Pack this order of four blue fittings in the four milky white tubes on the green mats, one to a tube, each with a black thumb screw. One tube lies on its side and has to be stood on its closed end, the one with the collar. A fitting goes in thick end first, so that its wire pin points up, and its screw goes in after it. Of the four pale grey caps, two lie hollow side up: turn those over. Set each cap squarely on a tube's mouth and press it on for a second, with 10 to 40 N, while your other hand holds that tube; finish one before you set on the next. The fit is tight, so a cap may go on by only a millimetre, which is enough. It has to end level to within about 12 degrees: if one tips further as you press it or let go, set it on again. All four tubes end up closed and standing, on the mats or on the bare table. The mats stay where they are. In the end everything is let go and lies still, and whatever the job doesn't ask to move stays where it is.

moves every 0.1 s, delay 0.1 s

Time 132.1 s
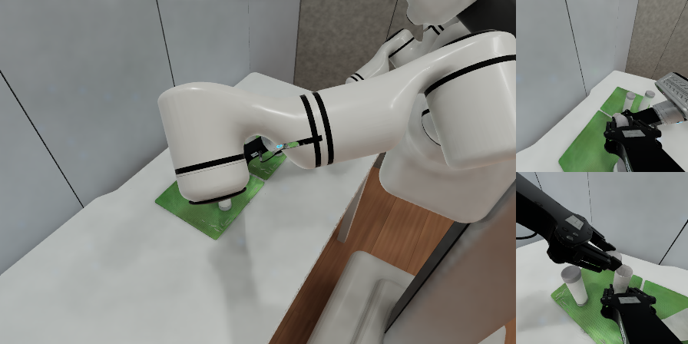C547 R476675418419559498498500600032e585601441 L477648413496563578600500505033e488559310

L500502503
L499504506
L499507511
L498509515
L499509513
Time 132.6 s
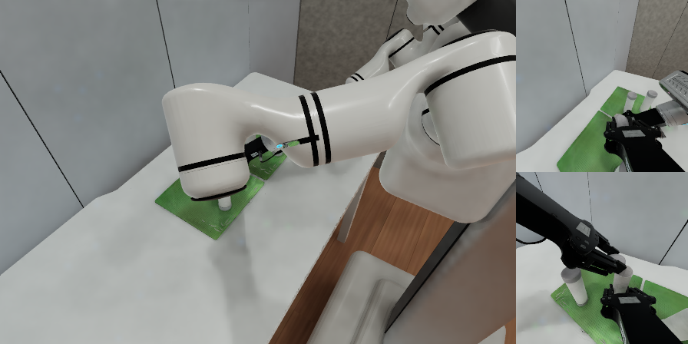C547 R476675418419559498498500600032e585601441 L477651416496563578600500505033e488561313

L499507508
L499506505499500500490
L500504504497500500490
R499499498 L499504503494500500490
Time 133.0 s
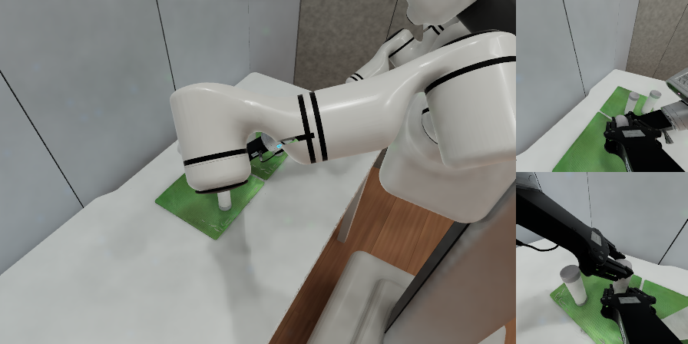C547 R476675418419559499498500600032e585601441 L477654419496563577600500505033e488563318

R499499499 L498505502492500500490e497485519
L498506500492500501490e499488518
L498509499494501502490
R499499497 L498508497496500501490
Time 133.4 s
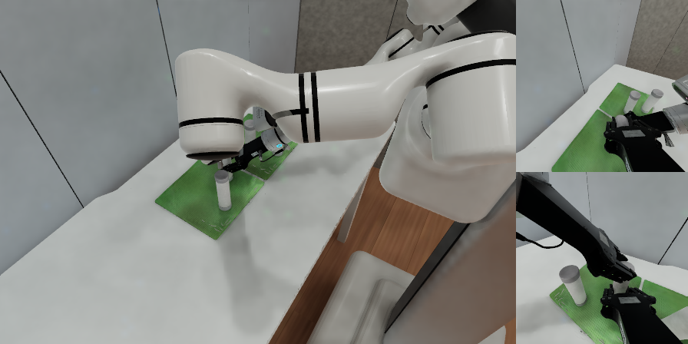C547 R476675419419559499499500600032e585601441 L477655421497569572600499505033e487558324

R499499497 L499510495497499501490
R500499496 L500512493497500501490
R500499497 L500512493
R500499497 L500511492
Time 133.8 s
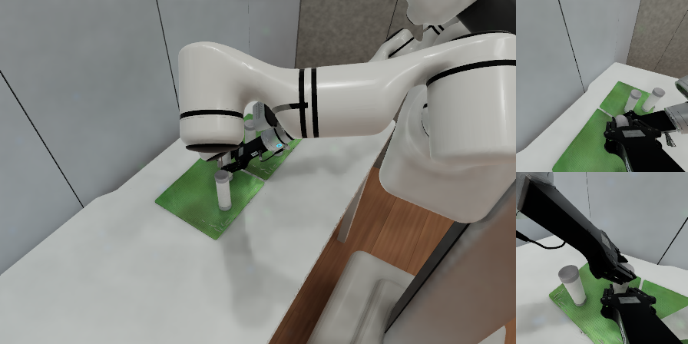C547 R476675419419559499499499600032e585601441 L477656421497571571600499505033e488558326

R500499497 L501511492
R500499497 L500510493
L500509494
L500508493
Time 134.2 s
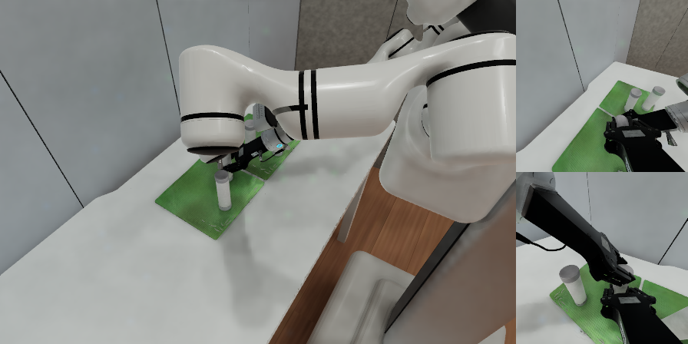C547 R476675419419559499498499600032e585601441 L477657420497571571600500504033e488559326

L500508493
L500508493
L500508493
L500508493
L500508493
L500508493
L500508493
L500508493
L500508493
L500508493
L500508493
L500508493
L500508493
L500508493
L500508493
L500508493
L500508493
L500508493
L500505496
L500501499
L500501499499499500516
L500501499500500500516
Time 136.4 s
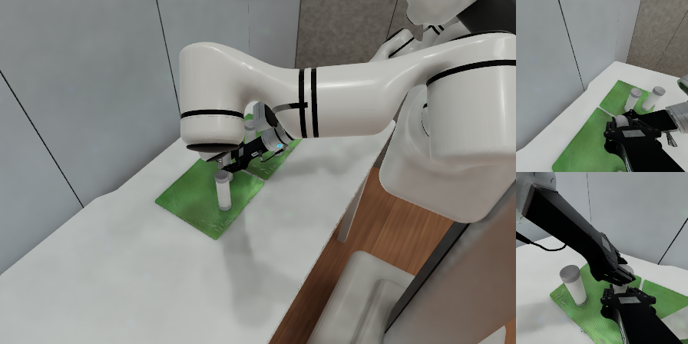C547 R476675418419559499498500600032e585601441 L477657420497572570600500505035e488558326

R500501502 L500501499500500500512
R502506515502503499490
R502504511501502499521
R502503506500501499522e496496505
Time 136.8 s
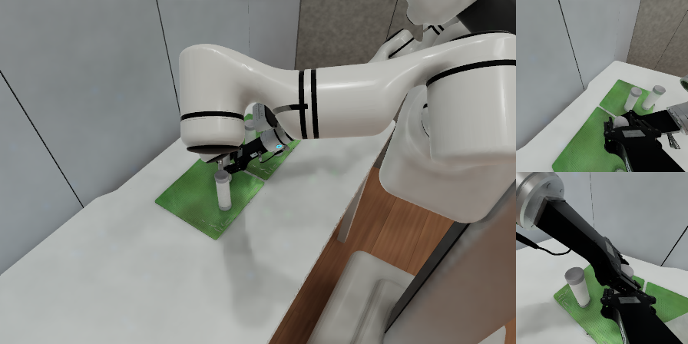C547 R475674417419558497497500600034e585601441 L477658420497572570600499505048e488558326

R501502504501501499517e495495505 L500496499
R498498504 L500493498
L499488496
L500484495
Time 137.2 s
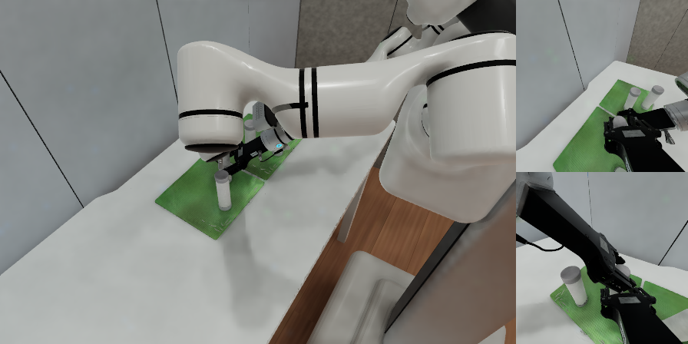C547 R475674418419559499498499600052e584600442 L478656419497572569600500505048e487557325

R508495499 L500480494
R514490500 L500477494
R521483504 L500479495
R526478506e512488530 L500483495
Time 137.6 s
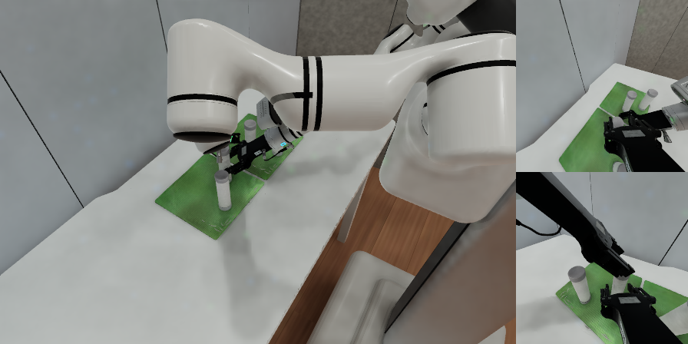C547 R479671417419559498497500600052e586599445 L478648416497572570600500505048e486550322

R527476505e511486530 L500485495
R521474508 L499488496
R517477506 L500491497
R514482505 L500493498
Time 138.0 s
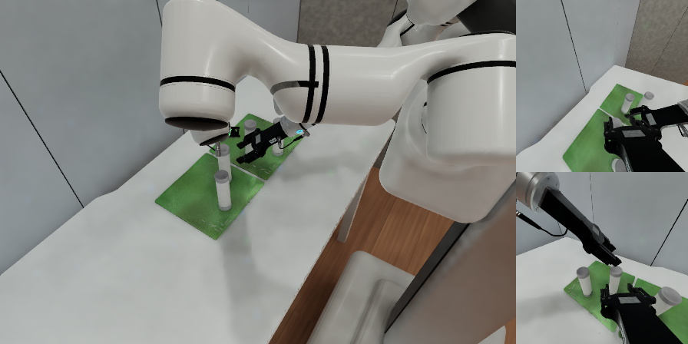C547 R488661417419559498498500600052e590595455 L478643415497572570600500505048e486545320

R512487503 L500494498
R510490503 L500496498
R508493502 L500497499
R507495502 L499497499
